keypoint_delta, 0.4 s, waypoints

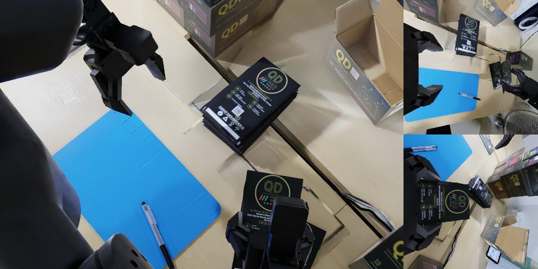R 111 887 182, 7 71 70, 99 5 -15, 94. L -101 850 397, 42 84 -34, -63 1 -77, 79. Camera 1001, 0 93 35, 100 0 0

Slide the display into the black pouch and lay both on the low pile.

R511526487546527482508521448 L500500500498500497503500504
